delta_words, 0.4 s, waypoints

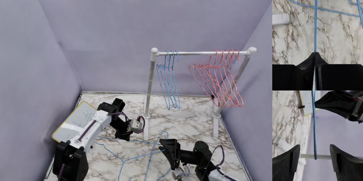R 138 721 296, -98 10 19, -8 -99 12, 63. L -34 731 340, 63 75 -20, -17 -12 -98, 3. Camera 896, 1 72 69, 100 -1 0

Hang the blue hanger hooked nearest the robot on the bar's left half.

R left 6 up 1 near 1 ccw 2 open 1 L right 0 tipaway 0 close 3
